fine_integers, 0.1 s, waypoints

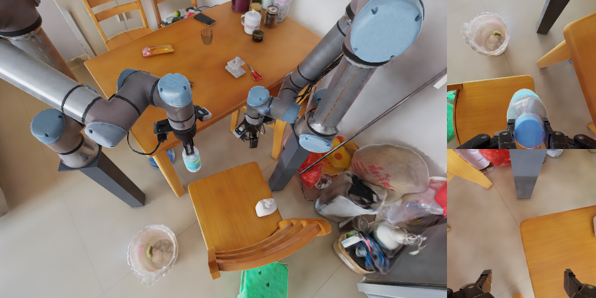R 6 -242 -45, 0 0 -100, -100 0 0, 87. L -129 27 165, 2 0 -100, 99 13 2, 35. Camera -532 -44 855, 49 -6 -87, -12 -99 0
622,-24158,-4485,22189,-22224,-41,8726,-12867,2734,16505,20669,23444,265,3531

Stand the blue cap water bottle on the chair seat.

615,-24140,-4482,22068,-22401,34,8727,-22841,-320,10930,20262,23752,317,1
